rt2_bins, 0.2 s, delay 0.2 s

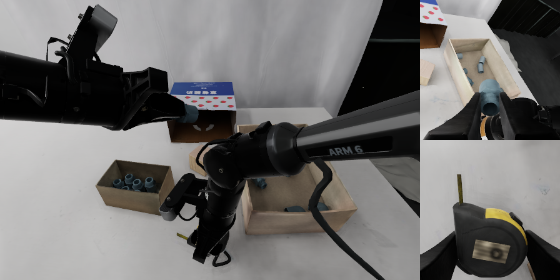R 188 -26 53, 3 13 -99, 92 -38 -2, 68. L 229 31 325, 55 -69 -48, -44 -72 54, 18. Camera -33 -29 482, 77 1 -63, 1 -100 -1

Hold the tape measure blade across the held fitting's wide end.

0 128 128 127 128 129 127 171 128 128 128 128 128 128 255
